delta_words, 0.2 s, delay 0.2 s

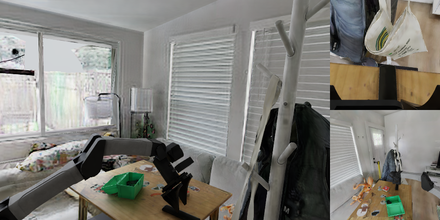R 82 463 790, 61 69 -38, -56 4 -83, 54. Camera 502, 1 12 99, 100 -5 0

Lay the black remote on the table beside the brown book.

R left 1 down 25 near 4 tipnear 1 cw 1 tipleft 2 close 12
